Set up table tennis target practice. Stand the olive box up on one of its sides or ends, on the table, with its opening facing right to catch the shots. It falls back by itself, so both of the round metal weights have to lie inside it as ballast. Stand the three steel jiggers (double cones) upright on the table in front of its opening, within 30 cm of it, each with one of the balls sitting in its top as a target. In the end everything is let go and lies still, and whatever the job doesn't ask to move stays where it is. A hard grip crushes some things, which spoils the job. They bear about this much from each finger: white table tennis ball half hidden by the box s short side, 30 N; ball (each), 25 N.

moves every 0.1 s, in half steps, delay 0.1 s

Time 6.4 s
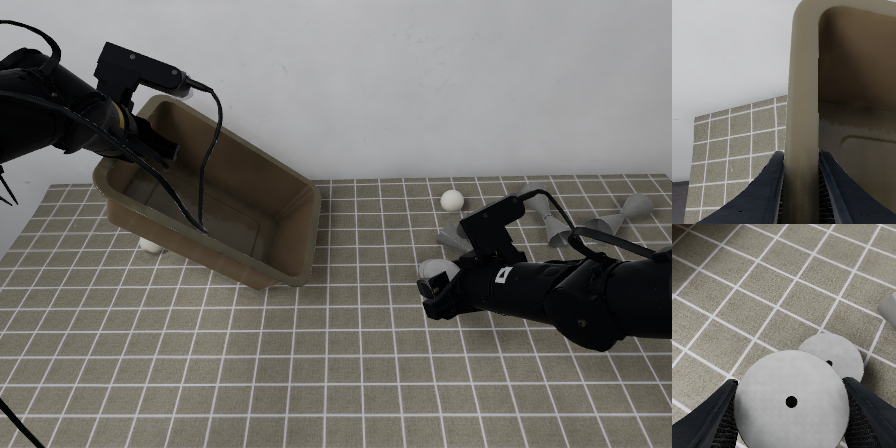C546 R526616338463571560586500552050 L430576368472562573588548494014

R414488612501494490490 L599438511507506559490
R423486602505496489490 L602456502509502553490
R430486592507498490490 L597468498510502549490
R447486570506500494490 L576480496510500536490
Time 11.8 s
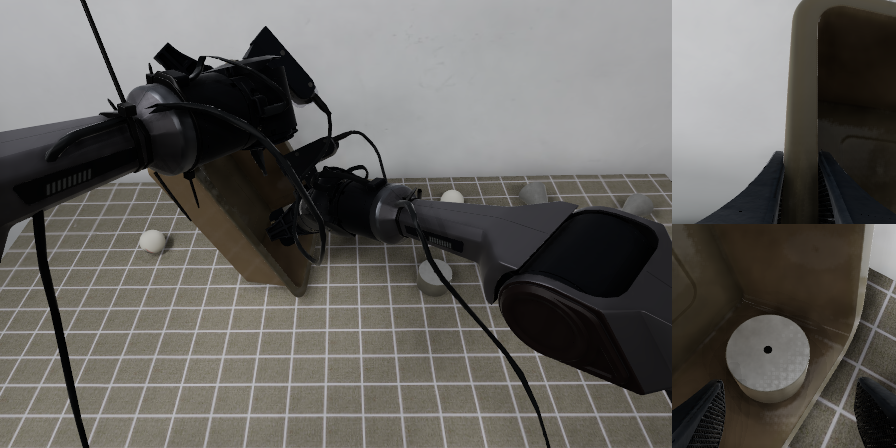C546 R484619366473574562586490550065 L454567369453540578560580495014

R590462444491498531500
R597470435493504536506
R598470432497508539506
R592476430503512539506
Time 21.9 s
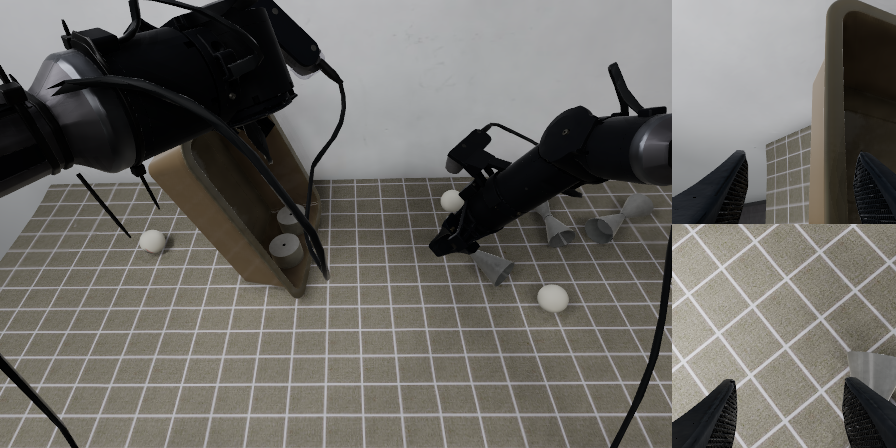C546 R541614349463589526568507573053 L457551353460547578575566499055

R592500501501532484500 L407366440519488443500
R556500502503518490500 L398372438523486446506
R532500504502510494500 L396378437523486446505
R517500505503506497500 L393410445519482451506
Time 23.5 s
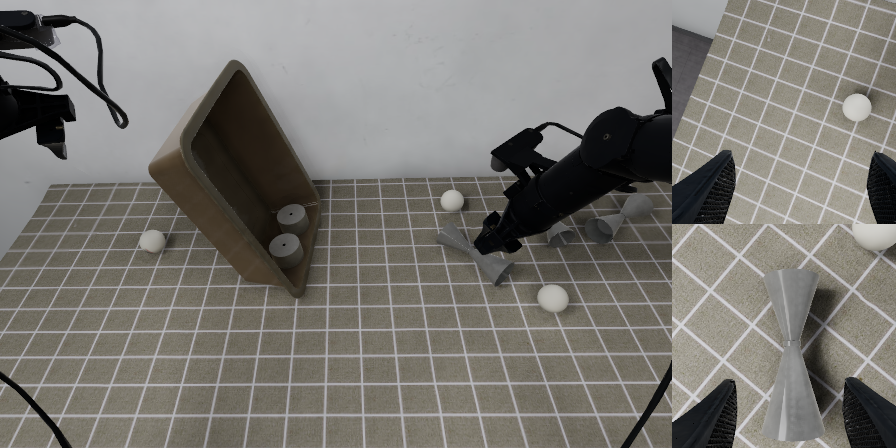C546 R552614349474592530577501563053 L409578348478591535593510535065

L541652565472508477500
L543634563477508480500
L543622559482508482500
L537590549490508486500
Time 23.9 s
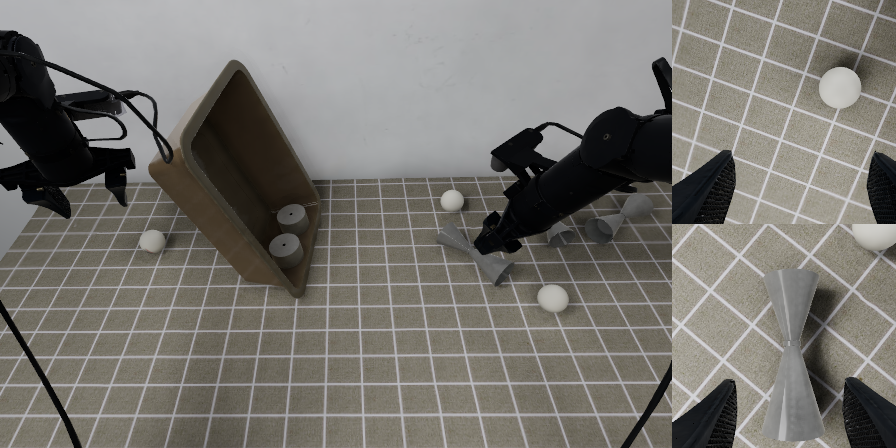C546 R552614349474592530577501563053 L414604356489598517595505532065

L532564539495508490500
L521528527502506494500
L514506521505504497500
L509494517507504498500
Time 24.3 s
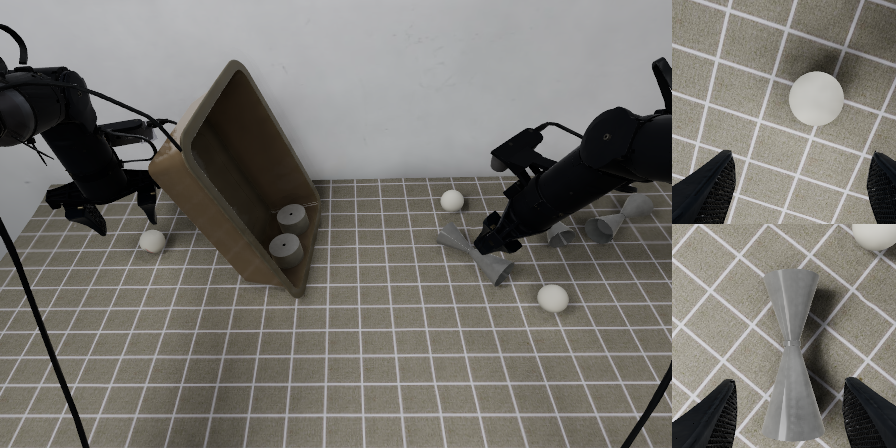C546 R552614349474592530577501563053 L417613359493599512595503530065

L508492515506504500500
L507492512506504500500
L507494512504504499500
L505494510
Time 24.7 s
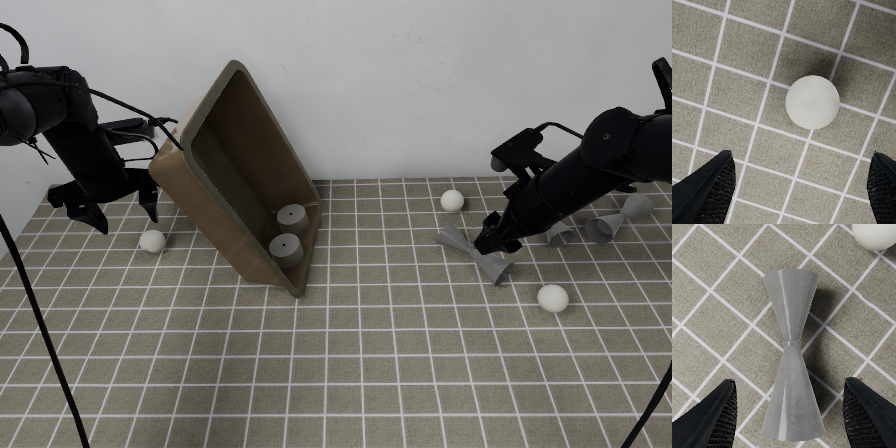C546 R552614349474592530577501563053 L417612360493599514596502529065

L504496507
hold
hold
hold
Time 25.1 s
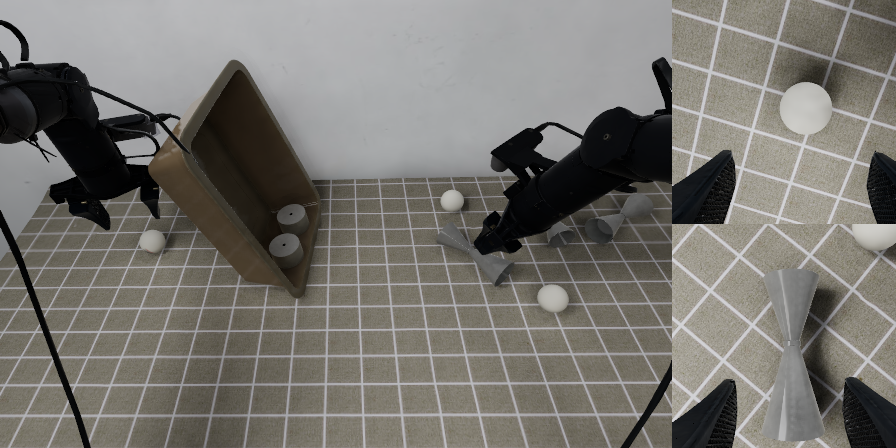C546 R552614349474592530577501563053 L418612361494599515596502528065

hold
R495518509
R490536518
R484560526
R477576533
R474570532
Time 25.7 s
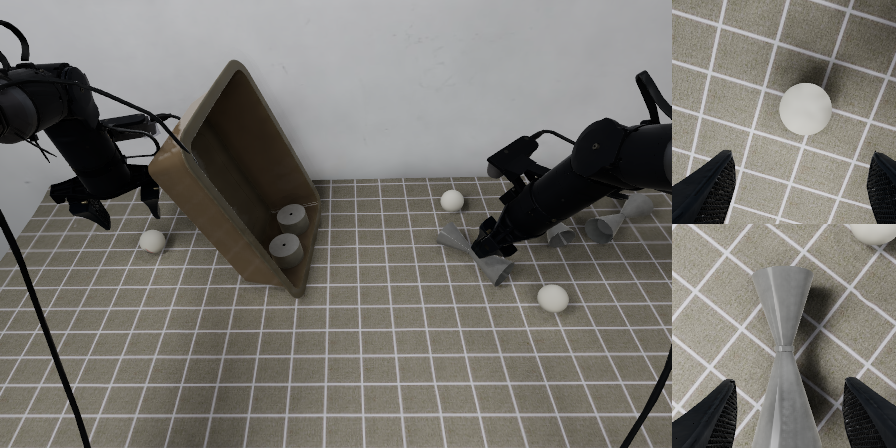C546 R552622352475592530579501562053 L418612361494599515596502528065

R472560529
R475542520
R480528517
R484516510
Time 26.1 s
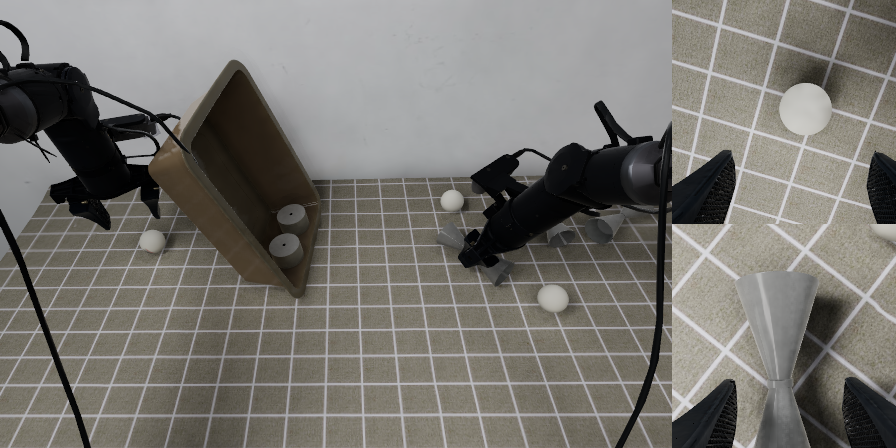C546 R550629355475592530579501562053 L418612361494599515596502528065

R487508509
R486504504
R486504504
R486506504499498502460
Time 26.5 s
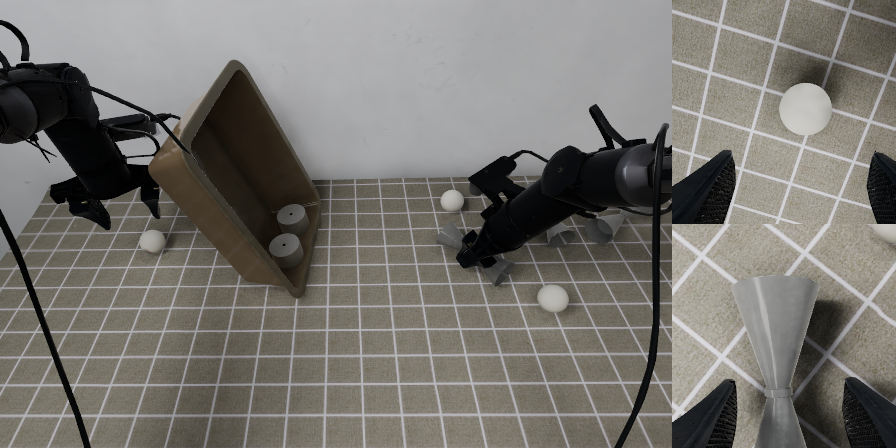C546 R550630355475592530579501562053 L418612361494599515596502528065

R488506505499500502460
R491504503500500500462
R496502501500500500481
R496502499500500500484
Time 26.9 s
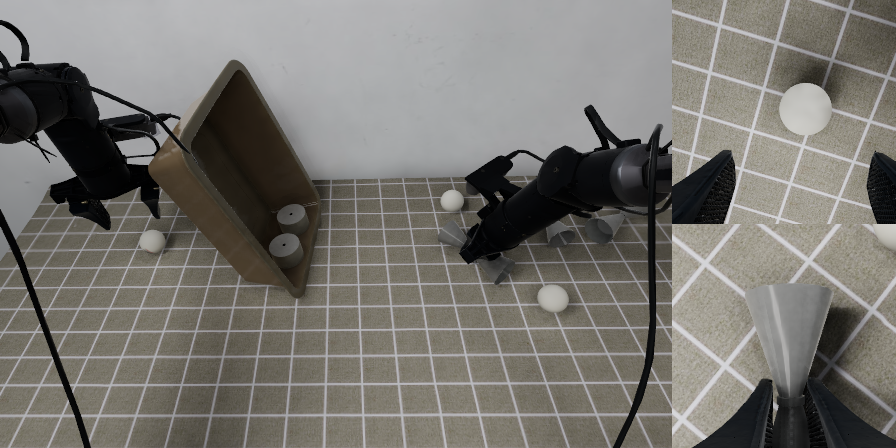C546 R549630356474592531578501562017 L418612361494599515596502528065

R496502499500500500484
R498502499500500500484
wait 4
R498476499
R496452501
R495428503501492496490
R498406506503484489490
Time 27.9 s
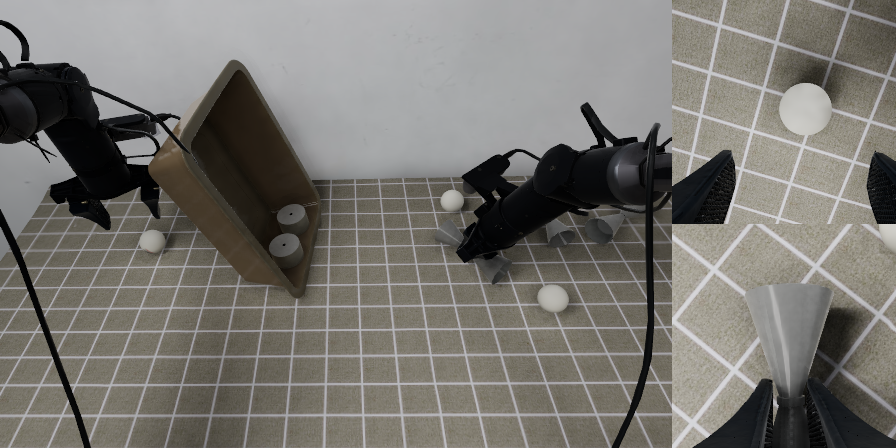C546 R547627356474592529578502563016 L418612361494599515596502528065

R497414511509470476490
R494430513513458464490
R489456515517446451490
R487470521517438443490
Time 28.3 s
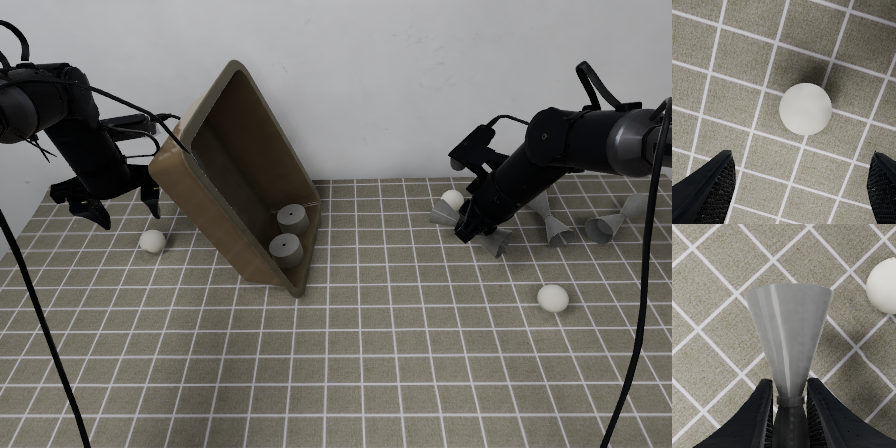C546 R544617359482593531562487577016 L418612361494599515596502528065

R486480525519434439490
R490490526518434434490
R492490527518436432490
R491488531518438432490
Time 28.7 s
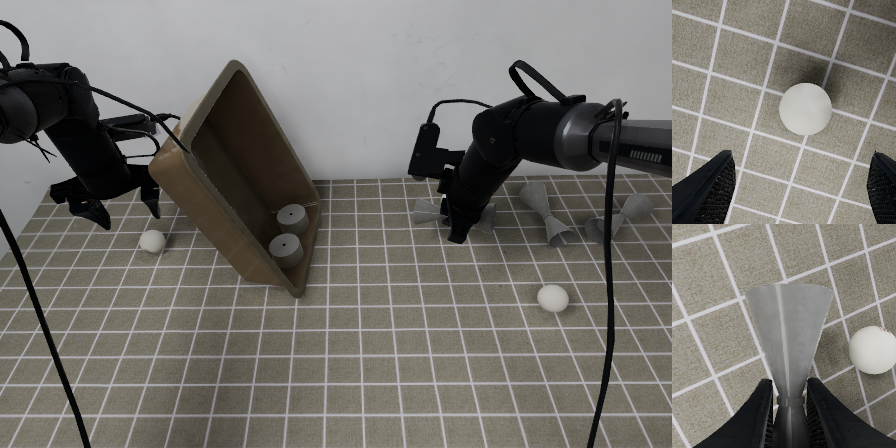C546 R539616363500593538521463591016 L418612361494599515596502528065

R490484533519440431490
R491482535520442429490
R491480535518444426490
R491478537519444424490
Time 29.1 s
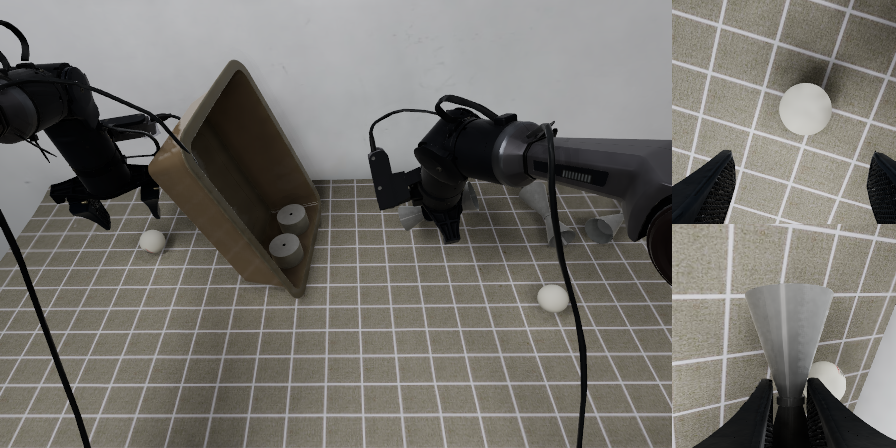C546 R533616368517585550473455585016 L418612361494599515596502528065

R491478537519446424490
R490476539521448423490
R492474541522450421490
R492470541524452420490
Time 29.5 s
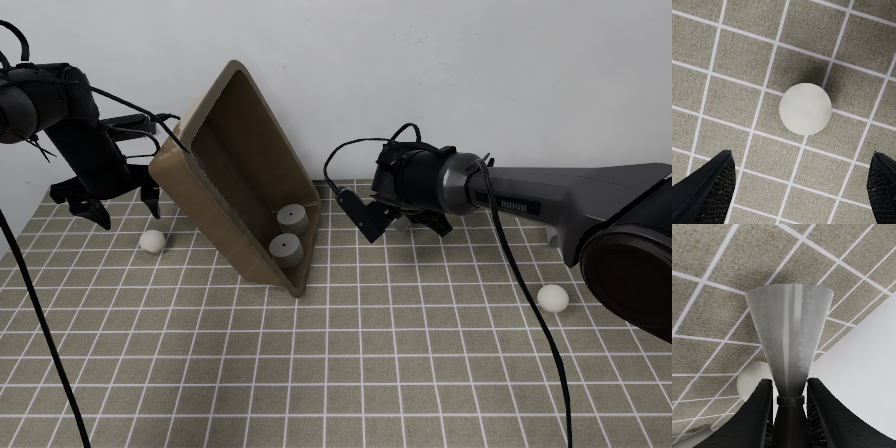C546 R528617373528571565432467565016 L418612361494599515596502528065

R492472539523456423490
R490474539524460428490
R496490532520470441490
R500502527518480453490
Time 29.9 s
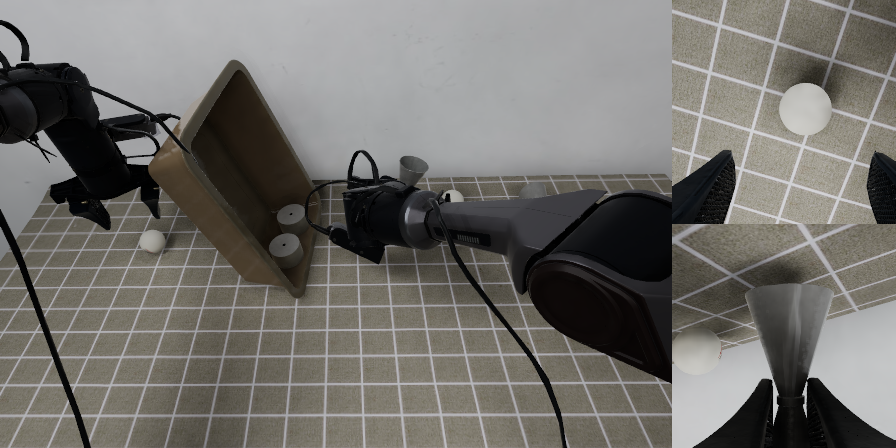C546 R523618377530553579409491541016 L418612361494599515596502528065

R509512519513490471490
R517516513510498482490
R520506510509504492490
R522504509506506494490
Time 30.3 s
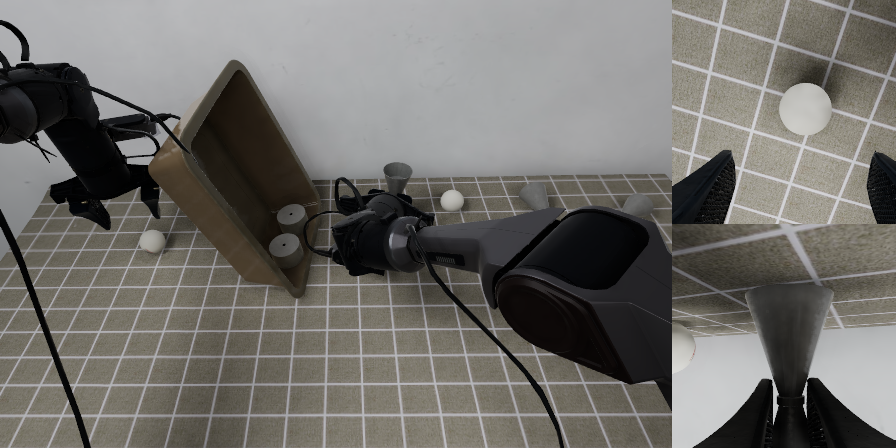C546 R521622379530546583406500534016 L418612361494599515596502528065

R523502507504506495490
R521502506504504495490
R519502506
R519502506
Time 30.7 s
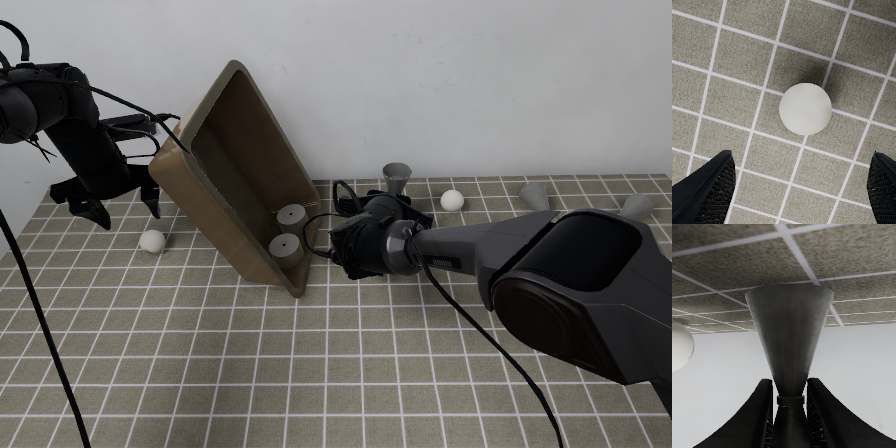C546 R521622379531545584406500534016 L418612361494599515596502528065

R521502506501504496536
R521502506501504496536
R519502506501504496528
R517492505502504499508
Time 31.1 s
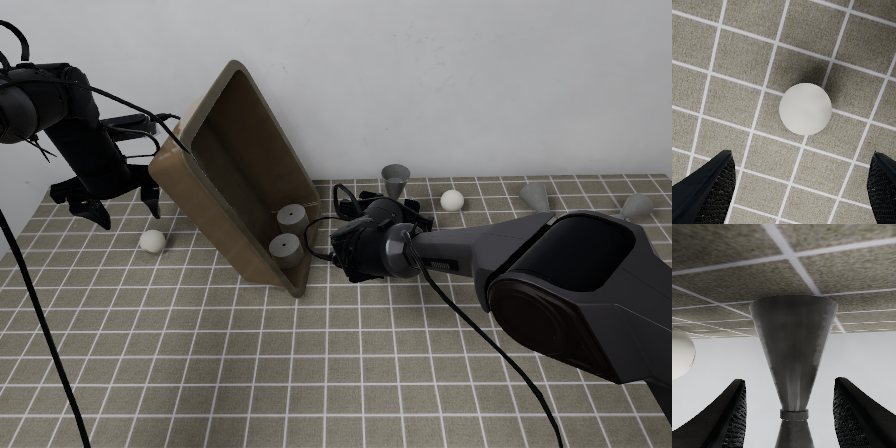C546 R522624379531545584406502534051 L418612361494599515596502528065

R511488503
R508488502
R504488501
R502490501
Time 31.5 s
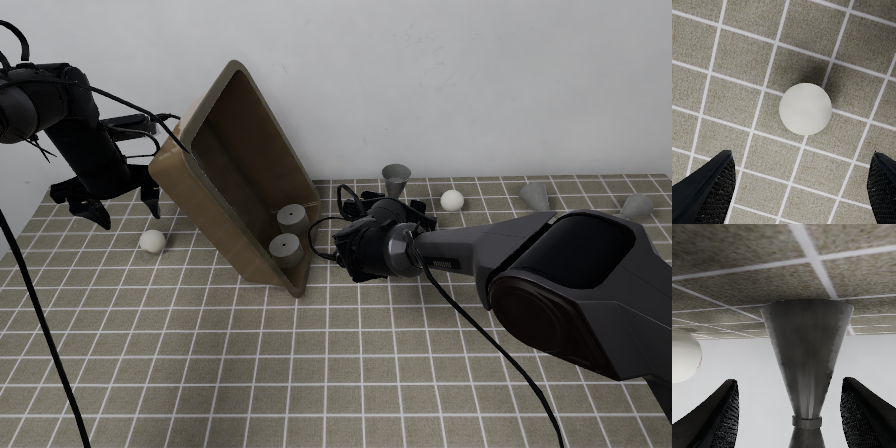C546 R523624379532545583406502535051 L418612361494599515596502528065

R501490502
R499492502
R499492502
R499494502
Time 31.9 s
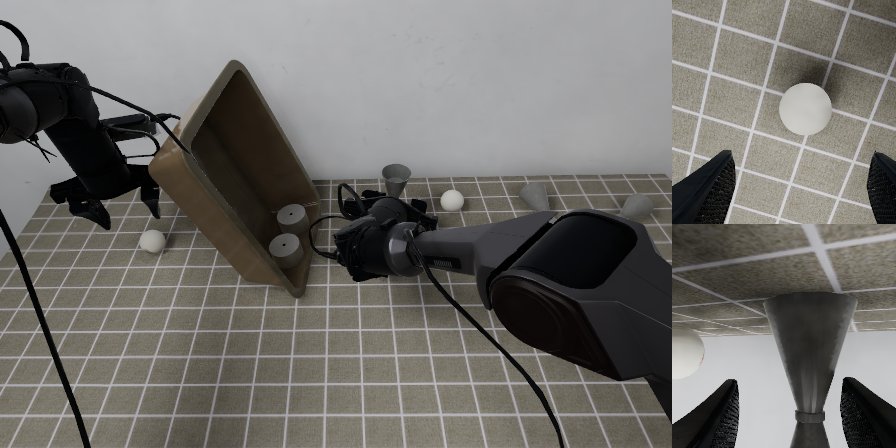C546 R523623379533544584407502536051 L418612361494599515596502528065

hold
hold
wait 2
R492492485
R487484469
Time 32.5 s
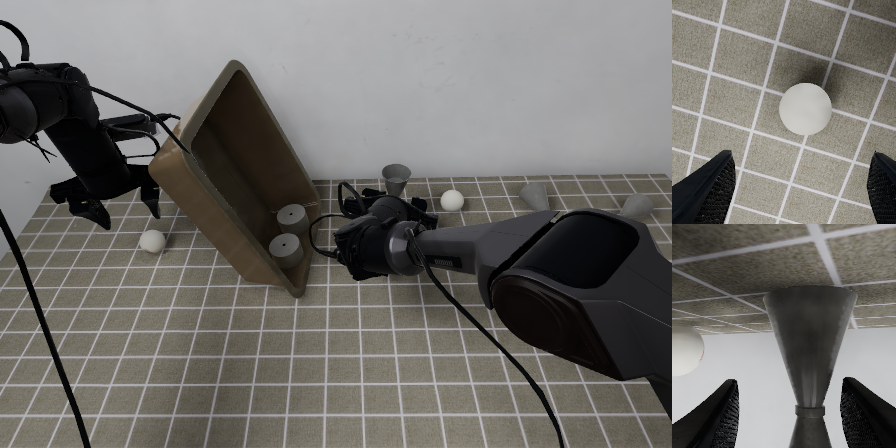C546 R523622379533544584407502536051 L418612361494599515596502528065

R489478447496502499500
R490476430492502498500
R521482423485508495500
R555488423477512493500
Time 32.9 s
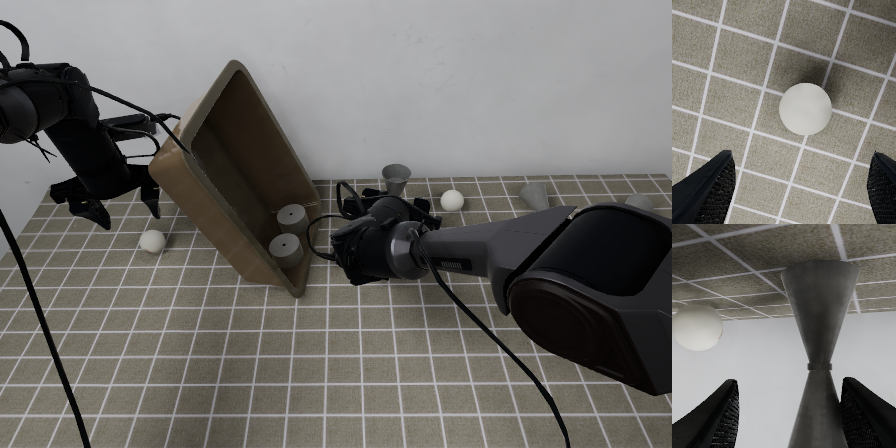C546 R523616371535545582407503538051 L418612361494599515596502528065

R599496428467520492500
R633502434460526494500
R659506446459534498500
R667510453457538504500
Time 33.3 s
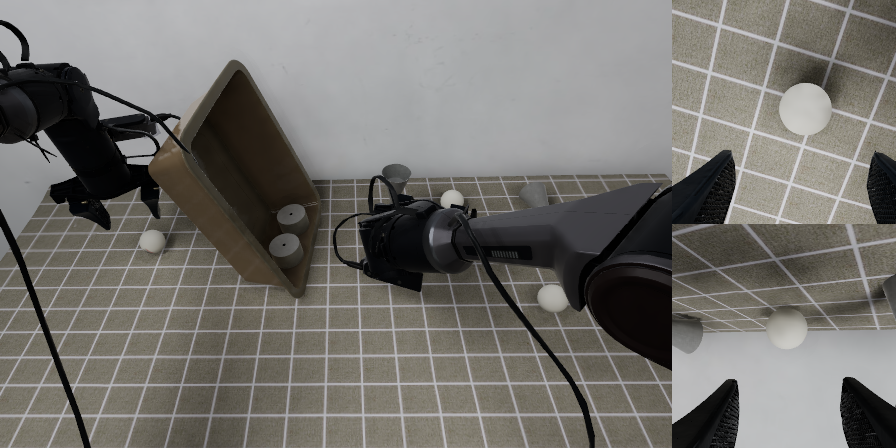C546 R542614361546557568413514548051 L418612361494599515596502528065

R665510466461540511500
R660512475464542516500
R655512491472542525500
R651510504478542531500
